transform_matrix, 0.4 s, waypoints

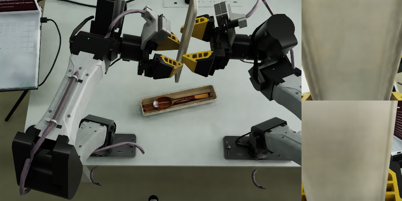R 170 11 293, 1 100 6, 98 0 -22, 81. L 161 29 257, -4 -98 -21, -98 -1 20, 56. Camera -186 87 851, 36 0 -93, 2 -100 1
right matrix: 0.217 0.976 0.012 0.170 -0.063 0.002 0.998 0.011 0.974 -0.217 0.062 0.293; gripper: 0.081
left matrix: 0.194 -0.980 -0.036 0.161 -0.214 -0.007 -0.977 0.029 0.957 0.197 -0.211 0.257; gripper: 0.056

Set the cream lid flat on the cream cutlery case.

right matrix: 0.202 0.979 0.021 0.169 -0.071 -0.007 0.997 0.011 0.977 -0.203 0.068 0.295; gripper: 0.082
left gripper: 0.045
